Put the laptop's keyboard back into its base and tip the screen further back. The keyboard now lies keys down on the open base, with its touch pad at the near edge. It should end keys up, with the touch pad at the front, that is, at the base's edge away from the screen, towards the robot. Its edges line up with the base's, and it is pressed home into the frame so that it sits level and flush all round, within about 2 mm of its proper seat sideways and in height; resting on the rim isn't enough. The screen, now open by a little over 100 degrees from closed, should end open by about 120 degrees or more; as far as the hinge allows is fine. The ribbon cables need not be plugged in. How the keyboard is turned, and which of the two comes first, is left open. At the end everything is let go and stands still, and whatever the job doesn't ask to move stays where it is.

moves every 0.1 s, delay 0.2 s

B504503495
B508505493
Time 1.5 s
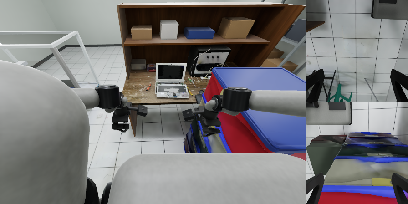C546 R557616319499600497499503600089e614528270 L464614324498600503504503400089e414526267

L500502499 B512508492
B515510491
B516511491
B516511491
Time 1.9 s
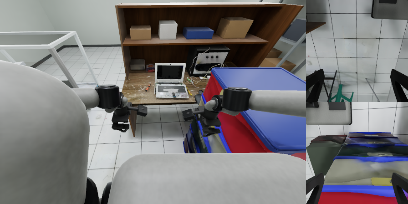C545 R558615322499600497501503600089e614527272 L466613328498600503503503400089e414525272

B516511490
B516511490
B516511491
B516511491
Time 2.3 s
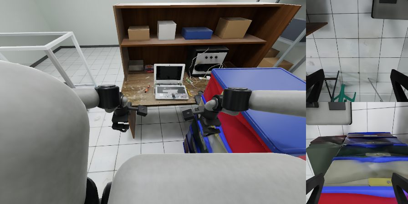C546 R559615322499600497501503600089e615528272 L467613328498600503503503400089e415526272

B516512491
B516512491
B516512491
B517511491
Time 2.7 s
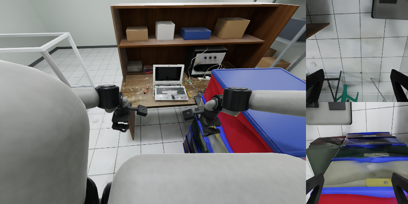C545 R556615317499600497501503600089e612527267 L463613323498600503503503400089e411525266

B517511491
B516511490
B516511490
B516511491
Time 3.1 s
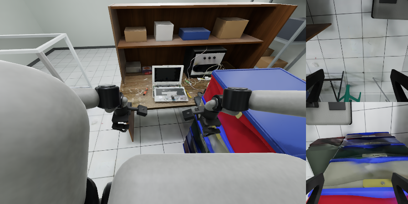C546 R561613317499600497500503600089e617526267 L468611322498600503504503400089e417524265

B516511491
B516511491
B516511491
B516511491
